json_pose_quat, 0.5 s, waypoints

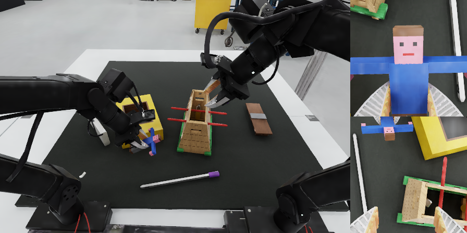R 193 -76 289, 16 57 -80, 98 3 22, 41. L 180 104 128, 11 -53 -84, -99 -17 -3, 25. Camera -208 -4 563, 76 3 -65, 4 -100 0
{"right": {"position": [0.193, -0.076, 0.289], "rotation": [0.138, -0.637, -0.704, -0.281], "gripper": 0.041}, "left": {"position": [0.180, 0.104, 0.128], "rotation": [0.170, 0.731, -0.622, 0.223], "gripper": 0.025}}

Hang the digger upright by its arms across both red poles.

{"right": {"position": [0.190, -0.052, 0.284], "rotation": [0.162, -0.623, -0.701, -0.306], "gripper": 0.042}, "left": {"position": [0.198, 0.050, 0.187], "rotation": [0.228, 0.638, -0.638, 0.366], "gripper": 0.000}}
